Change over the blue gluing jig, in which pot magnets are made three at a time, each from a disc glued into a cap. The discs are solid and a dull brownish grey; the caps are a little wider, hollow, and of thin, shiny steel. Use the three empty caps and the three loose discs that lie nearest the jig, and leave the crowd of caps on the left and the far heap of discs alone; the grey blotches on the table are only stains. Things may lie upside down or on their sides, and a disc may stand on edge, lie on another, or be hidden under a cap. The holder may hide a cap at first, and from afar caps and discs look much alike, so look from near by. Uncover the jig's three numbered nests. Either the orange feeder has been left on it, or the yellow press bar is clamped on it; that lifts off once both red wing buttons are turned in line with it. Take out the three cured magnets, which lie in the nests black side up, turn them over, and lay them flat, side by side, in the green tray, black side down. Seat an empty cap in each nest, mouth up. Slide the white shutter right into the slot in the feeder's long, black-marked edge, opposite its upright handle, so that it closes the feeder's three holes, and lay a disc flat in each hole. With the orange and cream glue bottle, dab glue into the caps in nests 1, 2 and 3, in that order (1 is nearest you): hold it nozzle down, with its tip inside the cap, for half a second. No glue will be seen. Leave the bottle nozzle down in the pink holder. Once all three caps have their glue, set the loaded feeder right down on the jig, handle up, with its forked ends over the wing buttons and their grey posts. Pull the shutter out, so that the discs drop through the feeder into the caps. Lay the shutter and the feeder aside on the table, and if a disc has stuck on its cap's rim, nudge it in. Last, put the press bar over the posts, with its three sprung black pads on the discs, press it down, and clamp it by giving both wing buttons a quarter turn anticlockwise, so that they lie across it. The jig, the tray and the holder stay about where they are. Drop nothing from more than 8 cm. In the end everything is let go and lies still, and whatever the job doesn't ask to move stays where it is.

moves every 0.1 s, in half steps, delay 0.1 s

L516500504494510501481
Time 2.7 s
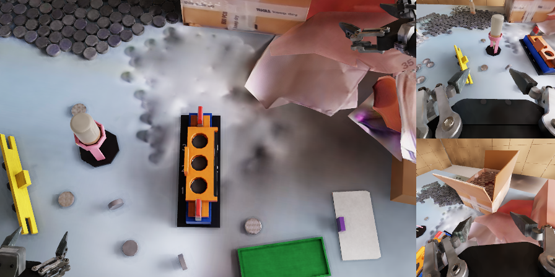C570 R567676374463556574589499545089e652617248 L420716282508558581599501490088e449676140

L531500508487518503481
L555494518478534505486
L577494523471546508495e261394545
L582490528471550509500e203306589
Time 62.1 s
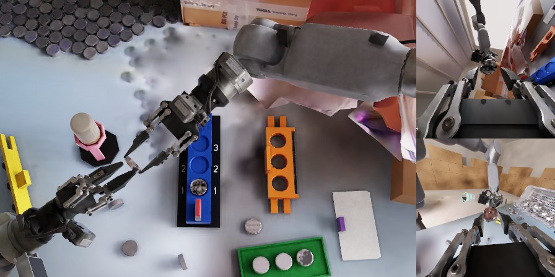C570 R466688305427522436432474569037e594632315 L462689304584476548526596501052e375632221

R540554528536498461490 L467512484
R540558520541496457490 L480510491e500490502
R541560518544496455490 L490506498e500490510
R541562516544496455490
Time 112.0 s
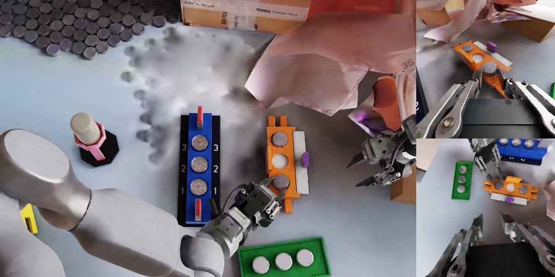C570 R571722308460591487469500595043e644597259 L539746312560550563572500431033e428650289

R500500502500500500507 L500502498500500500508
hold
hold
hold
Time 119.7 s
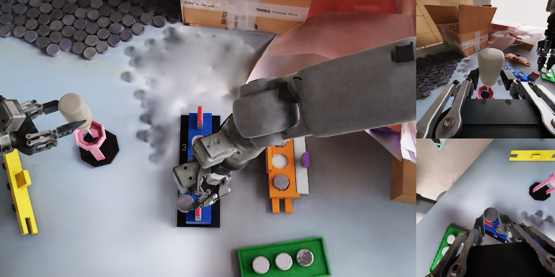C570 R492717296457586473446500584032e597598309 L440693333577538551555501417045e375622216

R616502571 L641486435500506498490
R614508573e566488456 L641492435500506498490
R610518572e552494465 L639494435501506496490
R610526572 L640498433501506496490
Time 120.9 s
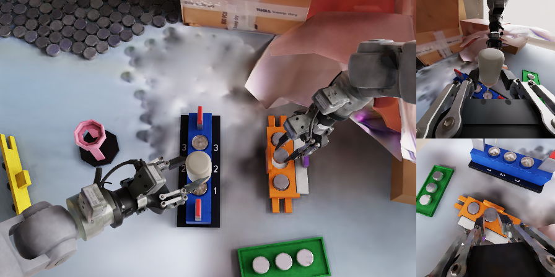C570 R538741324457587474448500585032e615607302 L495708309580537548551500414045e376625228

hold
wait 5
R502514499
R503526497
R503528497
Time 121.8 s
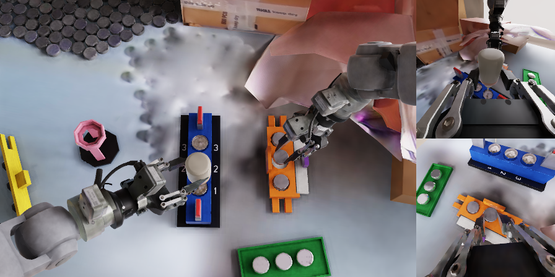C570 R538743324457586474448499585032e615608303 L495708309580536548552500414045e376626229

R502522499
R502512500
R500504500
hold
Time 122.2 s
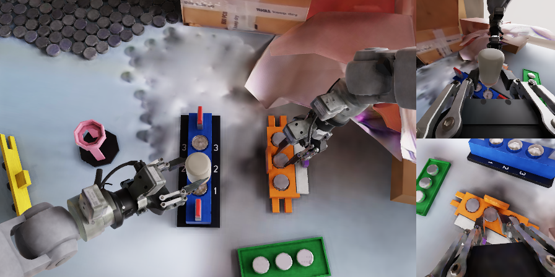C570 R539746324457587474448500585032e614610304 L495708309580536548552500414045e376626229

hold
R500500500500500500514 L499510498
R500500500500500500510 L497522497
R509480506500500500508 L497528497498500501490
R520462513 L497528497
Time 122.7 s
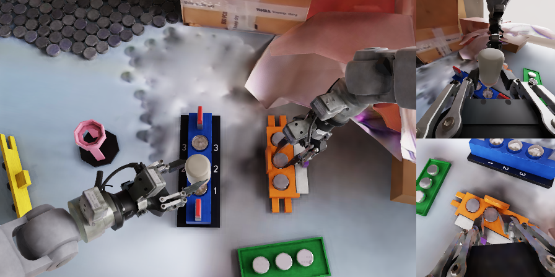C570 R539745324457586473447500585040e616609302 L495711309580537548551500414045e377627230

R548442507500514500500 L498516500
R569430496500526500500 L498506500
R589428480500538500500
R593428471501546502500
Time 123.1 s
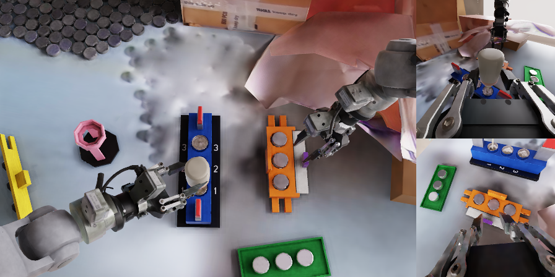C570 R550735324456587479458501591041e626605291 L494713309580537548551500414045e377627231

R590432466501546502500
R573440479501538502500e591546337
R531452491502526507500e543518399
R522464495503518505500
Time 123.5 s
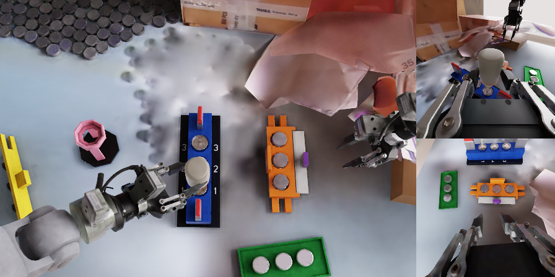C570 R568724319452588492486501599041e647608261 L494713309580537548551499414045e377627231

R523474489501516502500
R520486493502508500500 L500486500
R512496495 L500474500
L502472519
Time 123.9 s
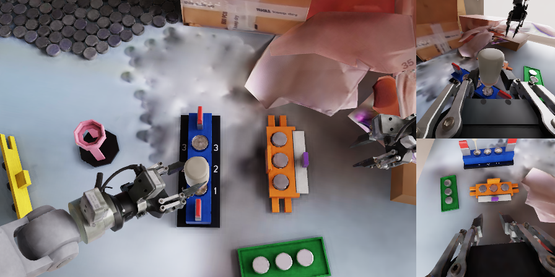C570 R572720317450587497494500600041e647602255 L494711309580537548552499414045e377627232

L503476538
L502488558
L500498570
L498512551
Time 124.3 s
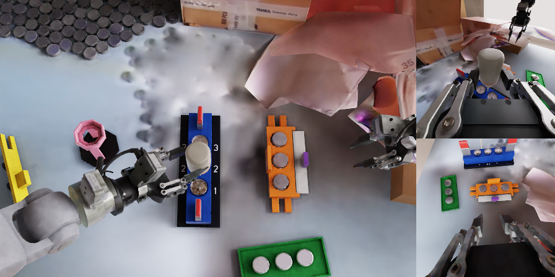C570 R572720317450587497494500600041e647602254 L495708318580537547551499414045e378626235

L497522528
L498528508
L497524503
L498514501
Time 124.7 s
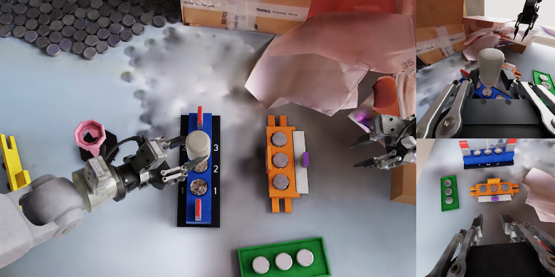C570 R572720317450587497494500600041e647602254 L495712322580537548551499414045e380627240

L500508500
hold
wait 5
L500486500
L500474500
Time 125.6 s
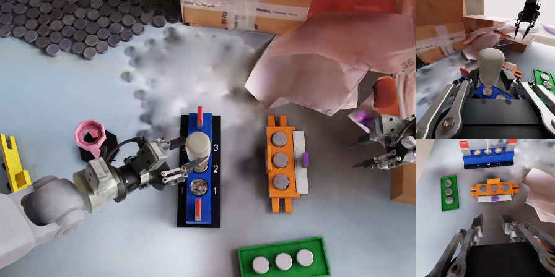C570 R572719317450587497494500600041e647602254 L495713322580537548551499414045e380627241

L502470519
L503476538
L502486560
L499494572
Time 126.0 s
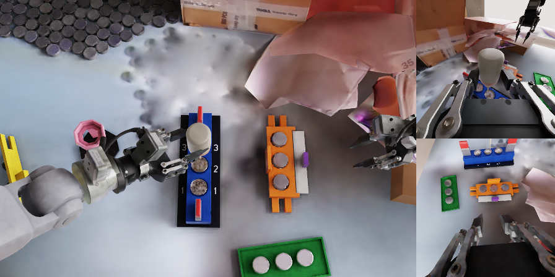C570 R572719317450587497494500600041e647602254 L495709326580537547551499414045e380626242

L496508550
L496520526
L499526506
L500524502
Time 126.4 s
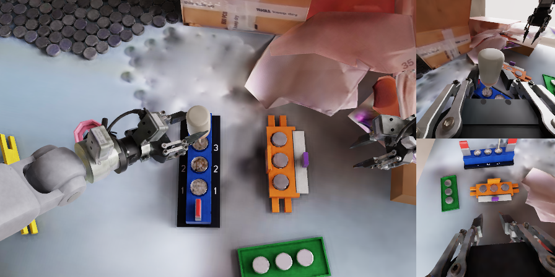C570 R572719317450587497494500600041e647602254 L495711334580537548551500414045e383626249

L500514502
L500506502
hold
hold
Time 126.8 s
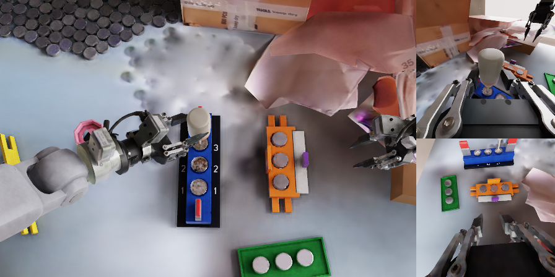C570 R572719317450587497494500600041e647602254 L495713335580537548551499414045e383627250

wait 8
L500476500
L500452500
L500420500
L500404498
L467420500
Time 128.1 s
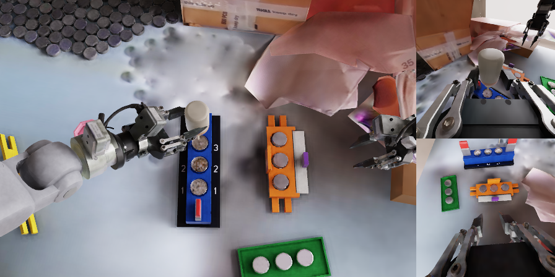C570 R572719317450587497494500600041e647602254 L494703335579538548552499415045e382623245

L433446498
L392474503
L375486507
L366492509
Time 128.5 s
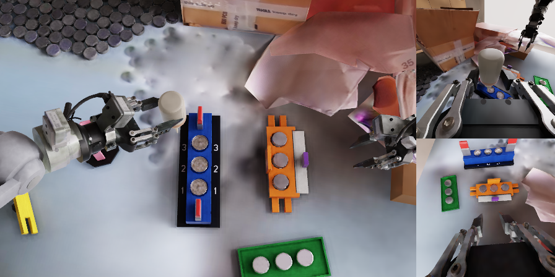C570 R572719317450587497494500600041e647602254 L480693334581537546550499414045e378620232

L368492509
L368492509
L366490509
L374496509
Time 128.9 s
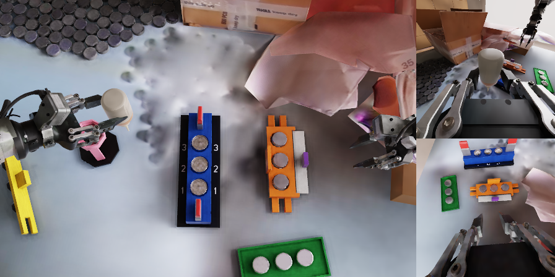C570 R572719317450587497494500600041e647602254 L451690334581537546550499413045e376620222

L383504509
L427534505
L462562505
L491574496
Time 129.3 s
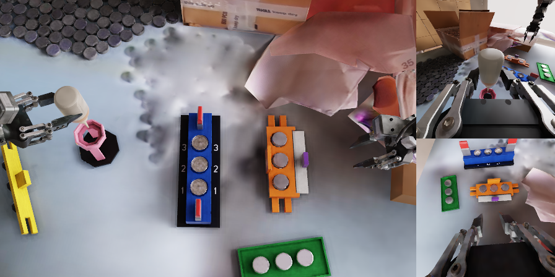C570 R572719317450587497494500600041e647602254 L436693336580536548551501414045e375621221

L494568499
L497556497
L497546497
L496526499
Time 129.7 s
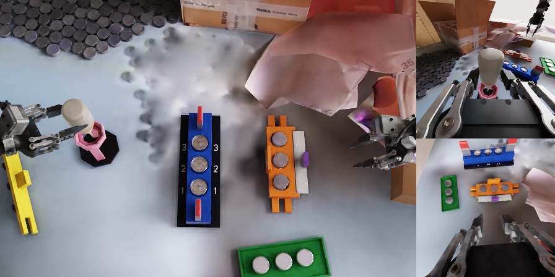C570 R572719317450587497494500600041e647602254 L436705335580537548551500414045e376624226

L498510500
hold
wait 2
L500510500
L500518500
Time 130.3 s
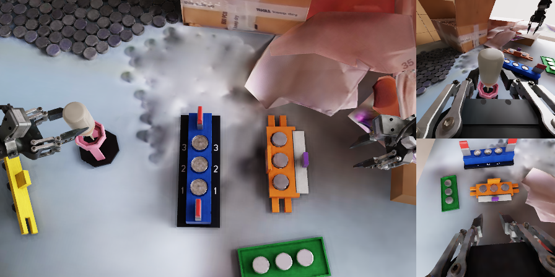C570 R572719317450587497494500600041e647602254 L435708335580537548551500414045e376625228

L498532500
L498538500
L499534498
L499526498
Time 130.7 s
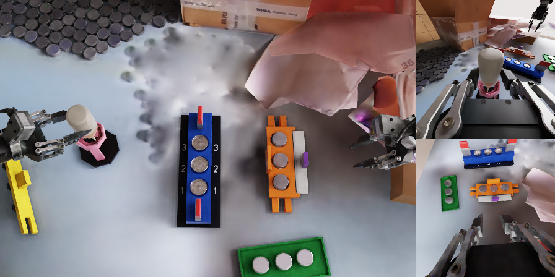C570 R572719317450587497494500600041e647602254 L435714335580537548551500414045e377626231

L498522500
L498522500
L499522498e500514500
L499520498e500514498
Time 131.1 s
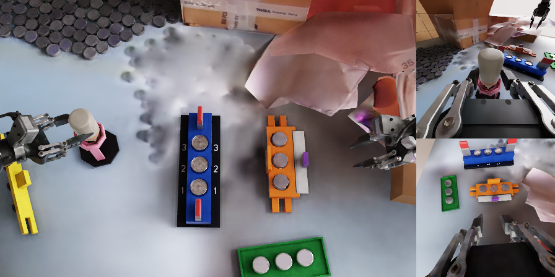C570 R572719317450587497494500600041e647602254 L436718335580537547551500414045e377628233

L498512500
L498504501
hold
hold
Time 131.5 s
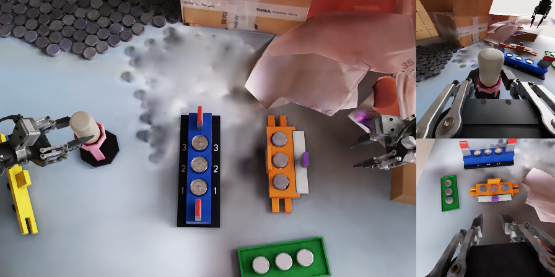C570 R572719317450587497494500600041e647602254 L435719335580537548551499414045e377630233

hold
L500500500500500502522
L500500500500500502522
L500498500500500500519
L499502498500500500508
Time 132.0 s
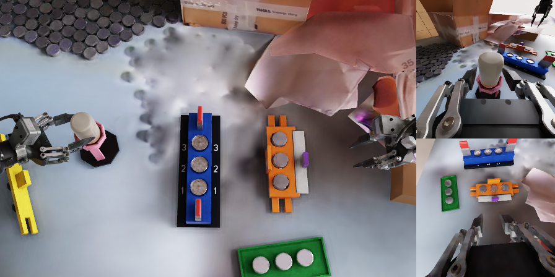C570 R572719317450587497494500600041e647602254 L435719336579538548551500414064e377629233

hold
hold
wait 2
L480492487
L461482474
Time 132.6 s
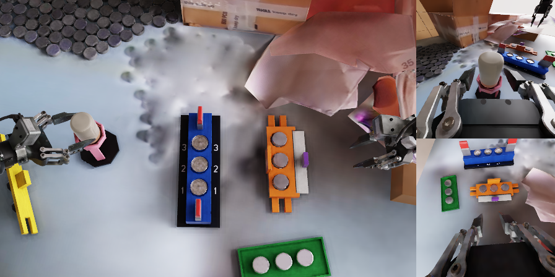C570 R572719317450587497494500600041e647602254 L435719335580537547551500414066e377629231

L447460471
L448446469
L490420481499502504500
L534400494498506508500
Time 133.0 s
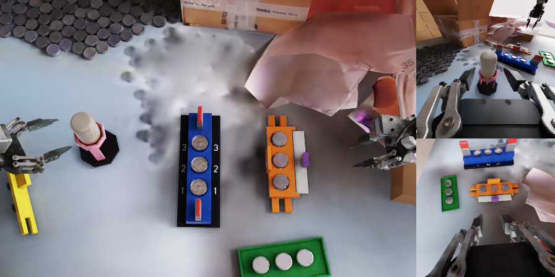C570 R572719317450587497494500600041e647602254 L425710328578540547552499415066e375626222

L586408502500512510500
L607438501501516515500
L628466492496520517500
L633476493495520519500
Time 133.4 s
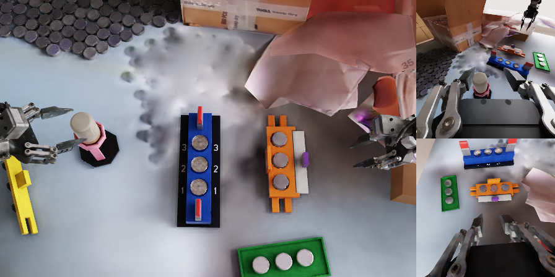C570 R572719317450587497494500600041e647602254 L443698328577550539544502410066e375620219

L640484491497522520500
L641492489495522521500
L643496487494522523500
L643494489494522523500
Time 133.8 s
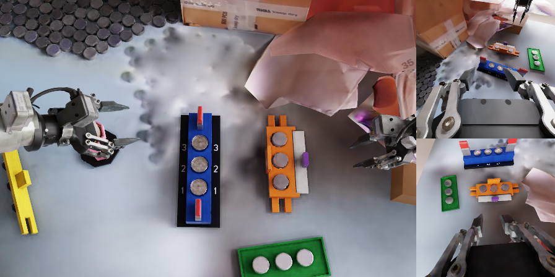C570 R572719317450587497494500600041e647602254 L467696328573562528532504406066e378615230

L637502488495522521500
L630510490495522521500e555474612
L620526490495518519500e562486612
L615534493496518517500
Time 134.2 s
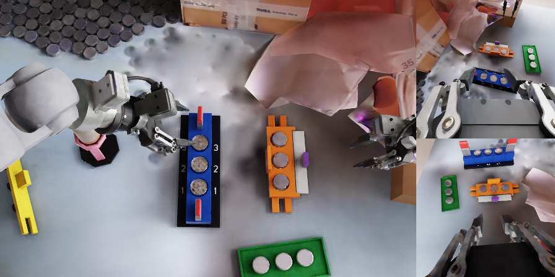C570 R572719317450587497494500600041e647602254 L497699326565575514516505401066e390608255

L598556493494516517500
L591566497496514516500
L577592496497510514500
L571604497495510513500
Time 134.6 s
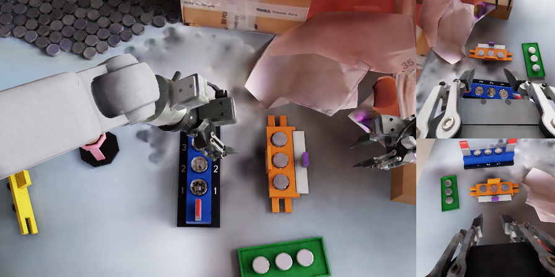C570 R572719317450587497494500600041e647602254 L516712325557582506505504400066e406610275

L559614496495508513500
L553614501497506512500
L535586500496504507500
L521556499497504505500
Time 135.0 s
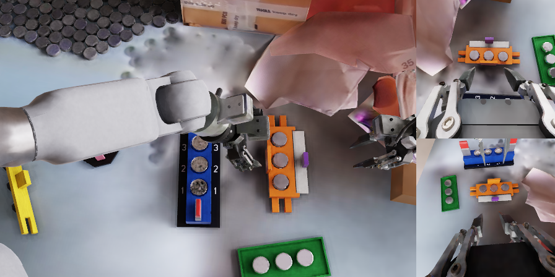C570 R572719317450587497494500600041e647602254 L528733324551586500499501400066e420619287

L507524506
L502508500
hold
hold
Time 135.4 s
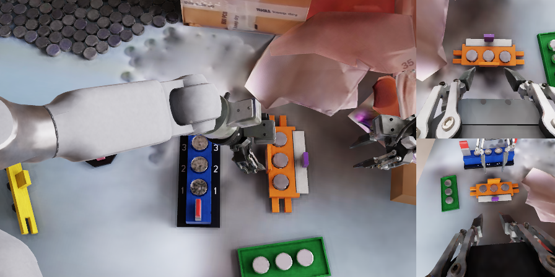C570 R572719317450587497494500600041e647602254 L529736324550587500499500400066e424622290

hold
L506518501500500500506
L514532501500500500506
L519540498500500502505
L518538500
L514530501e509536504
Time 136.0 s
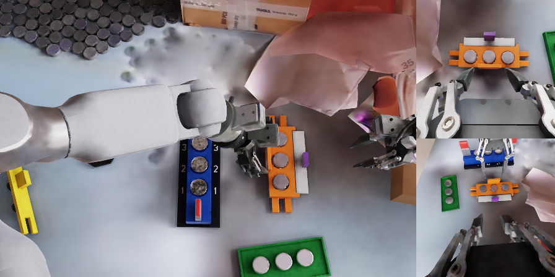C570 R572719317450587497494500600041e647602254 L532742325549587500499501400072e427626291

L510524500e504534501
L509510498
L504502501
hold
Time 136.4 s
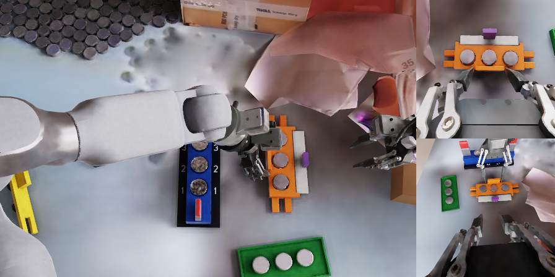C570 R572719317450587497494500600041e647602254 L533746325549587500499500400072e428630292

hold
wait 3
L500500500500502500460
L500500500500502500460
L500500500500500500460
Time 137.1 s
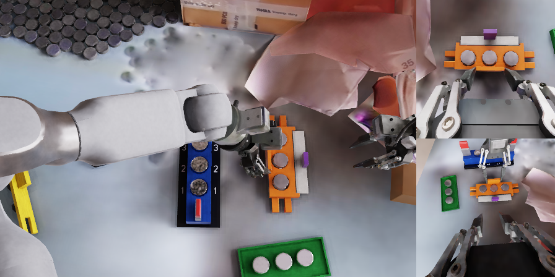C570 R572719317450587497494500600041e647602254 L533745325549587499498500400056e428630292

L500500500500500500460
L500500500500500500460
L500500500500500500460
hold
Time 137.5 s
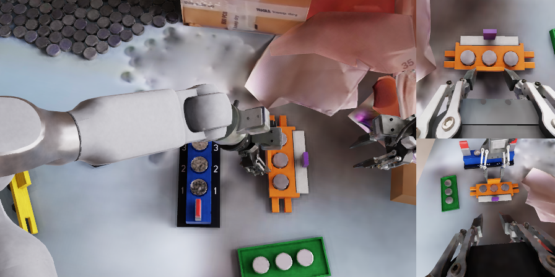C570 R572719317450587497494500600041e647602254 L533746325549587499498500400056e427629292

hold
L500476500
L500452500
L490416500
L478394499
L451396498
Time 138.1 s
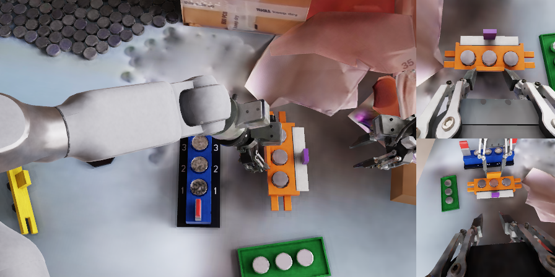C570 R572719317450587497494500600041e647602254 L530733324548587499499500400056e423622289

L435404495
L412430491
L398450490
L383474488
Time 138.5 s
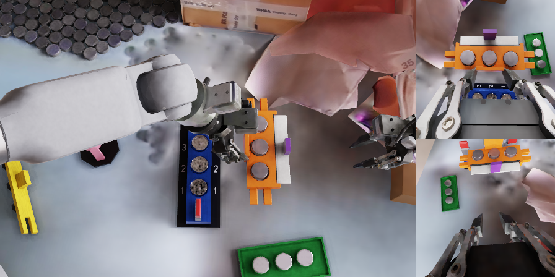C570 R572719317450587497494500600041e647602254 L512718323549587499498500400056e409611279

L380482487
L388492487500502498490
L398498490
L442516494
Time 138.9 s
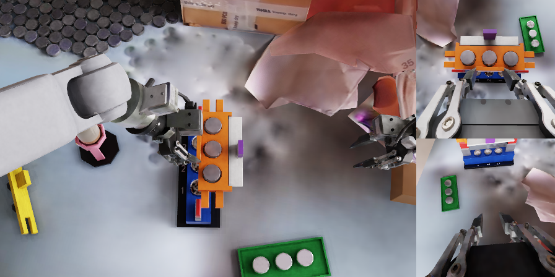C570 R572719317450587497494500600041e647602254 L489716321549587499497500400056e398608267

L482528500
L503520497
L500506498
hold
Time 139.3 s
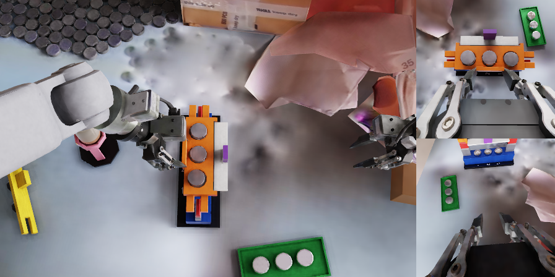C570 R572719317450587497494500600041e647602254 L486720320549587499497500400056e395610265

L501496502
L501496502
L501496502
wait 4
R479504501499500498505 L501510502
R458506502499502498505 L501522502498500500490
R417508503500502500500 L500536500
R436508503 L499526498
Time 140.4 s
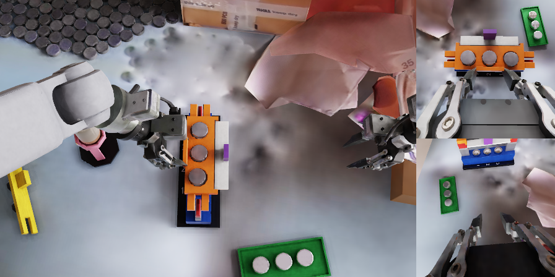C570 R565721318454589497496501600045e648608257 L487723321550587499497500400056e396611266

R426504501501502502500 L499530498
R448508502 L498520500
R422514491499498498500e451434593 L498524500
R399520500497502495500e422424625 L500526500
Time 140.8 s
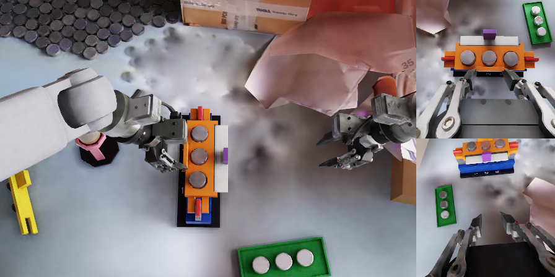C570 R551722320452588500500499600045e644611267 L487727321550587498497500400056e396613267

R386524493498498491500 L498536500
R383526492498498491500 L497538497
R388524494499500494500 L495544497
R394520497499500494500 L493546496
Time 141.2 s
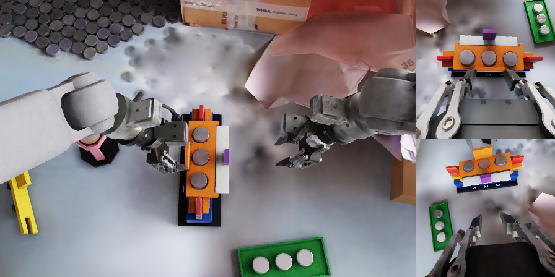C570 R528726321456590501501500600045e628601289 L487733321551586498497500400057e397616269

R427516497e420486565 L494526499
R451508500e441484541 L494512499
R483506504 L494506499
R495504503 L494506499
